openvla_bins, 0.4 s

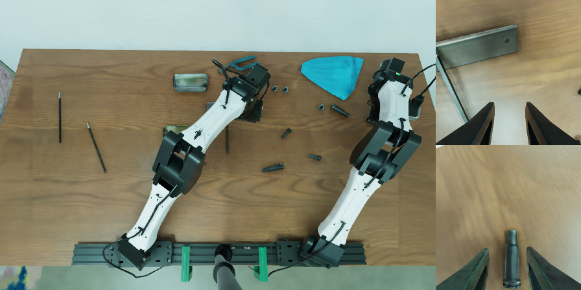R 586 -96 949, 57 37 74, -34 92 -20, 36. L 98 -100 919, 18 13 98, 97 16 -20, 31. Camera 909, 2 -34 -94

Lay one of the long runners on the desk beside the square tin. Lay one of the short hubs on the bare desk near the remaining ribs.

128 128 128 128 128 128 100 173 139 125 153 146 164 88
